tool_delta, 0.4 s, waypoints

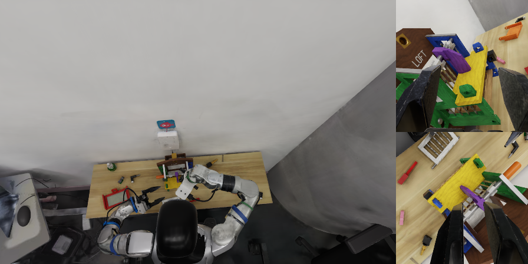R -49 938 203, -42 91 1, -80 -38 47, 17. L -158 1023 164, 90 4 43, 33 58 -74, 51. Camera 1205, 2 90 43, 100 -2 0

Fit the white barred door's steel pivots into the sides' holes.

R500500500500500500501 L490547508430499539499
